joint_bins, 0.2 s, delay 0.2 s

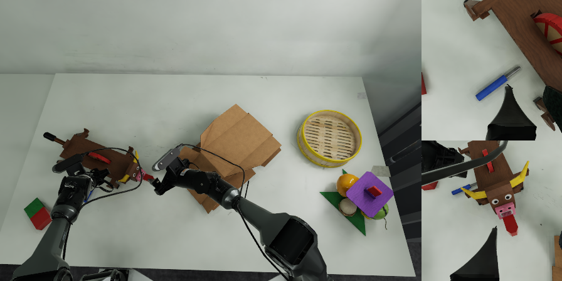R joints 49 117 -84 53 19 -44, 323 164 128, 29 73 -62, 80 -54 -26, 72. L joints 11 82 -46 21 36 -38, 304 402 95, 35 29 -89, 56 -83 -5, 40. Camera 62 -21 943, 42 2 -91, 2 -100 -2

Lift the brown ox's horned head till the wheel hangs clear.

130 139 117 134 127 104 183 140 131 125 107 135 180 102
